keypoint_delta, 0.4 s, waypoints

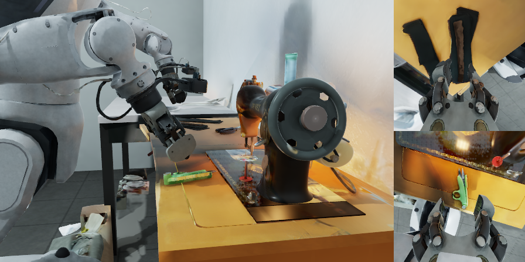R -36 159 607, 48 85 23, 43 0 -90, 73. L -79 121 1272, 32 92 -22, -56 0 -83, 36. Camera 222, 0 19 98, 100 0 0

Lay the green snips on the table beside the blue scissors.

R518541509485509489483509498 L500500500497500496502500503
